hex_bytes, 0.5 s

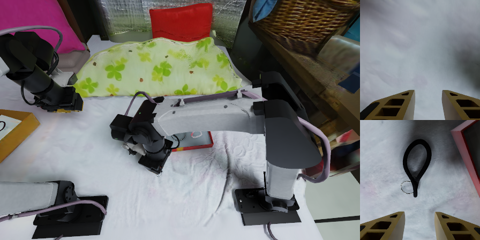R -56 489 191, 2 100 0, 40 0 92, 27. L -350 379 332, -5 96 27, 99 1 13, 24. Camera 556, 3 79 61, 100 -3 0

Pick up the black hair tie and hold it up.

800800800800800800B7C7F280580681480380ABD2
